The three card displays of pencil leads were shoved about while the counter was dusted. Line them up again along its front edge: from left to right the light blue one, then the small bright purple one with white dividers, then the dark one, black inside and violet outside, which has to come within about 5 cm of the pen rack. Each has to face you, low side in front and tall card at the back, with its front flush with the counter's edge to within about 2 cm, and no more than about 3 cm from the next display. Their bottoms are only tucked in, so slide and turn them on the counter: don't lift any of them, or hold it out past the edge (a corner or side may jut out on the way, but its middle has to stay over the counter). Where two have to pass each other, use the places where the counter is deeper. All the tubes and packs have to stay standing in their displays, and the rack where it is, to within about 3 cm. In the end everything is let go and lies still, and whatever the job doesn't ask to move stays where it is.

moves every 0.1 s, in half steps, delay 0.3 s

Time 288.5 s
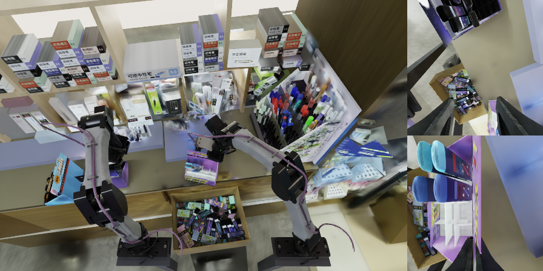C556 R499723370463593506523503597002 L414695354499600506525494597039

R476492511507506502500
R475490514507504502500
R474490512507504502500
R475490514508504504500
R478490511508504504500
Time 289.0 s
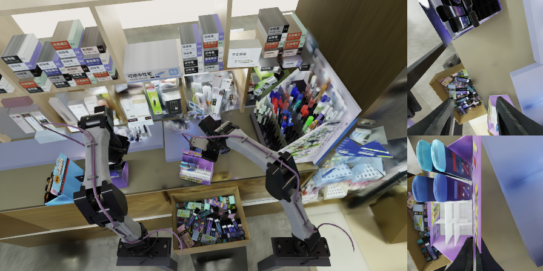C556 R493723371464593508525502597002 L414695354499600506525494597039

R477490510508504504500
R478490511508502504500
R481490512506502505500
R487490512506502505500
R490490513506504505500
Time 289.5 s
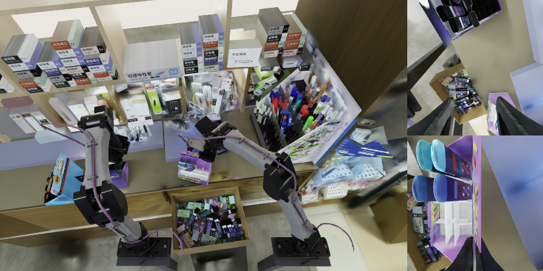C556 R491723370464593509525500597002 L414695354499600506525494597039

R490490513506504505500
R490490513506504505500
R490490513506504505500
R491490512506502505500
R494492509
R498494507
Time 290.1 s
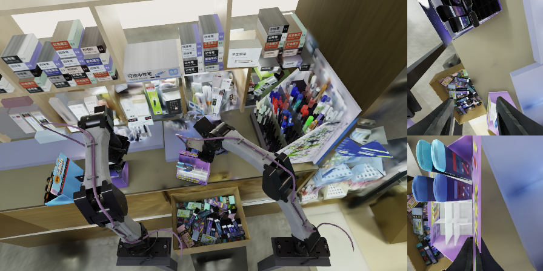C556 R490723370464593510526500597002 L414695354499600506525494597039

R500496503
R503496500
R503496500
R503498498
hold
